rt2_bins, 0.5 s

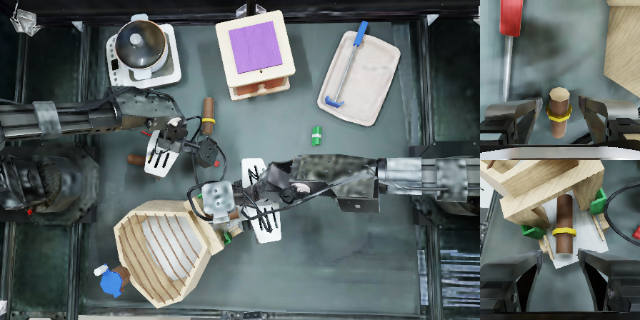R -58 24 118, -32 46 -83, 95 19 -26, 40. L 53 226 26, -36 32 -88, -89 16 42, 46. Camera -1 5 702, 9 3 -100, 0 -100 -3

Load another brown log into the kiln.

0 127 128 129 128 128 128 95 128 128 128 128 128 128 72
